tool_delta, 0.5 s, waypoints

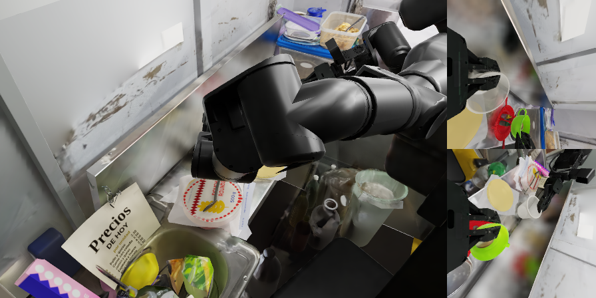R 209 582 868, -85 52 -2, -15 -21 97, 8. L -29 565 750, -17 34 92, 98 18 12, 7. Camera 740, 0 68 73, 100 0 0

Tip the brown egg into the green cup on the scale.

R467573490480496512492 L467485490515488472493
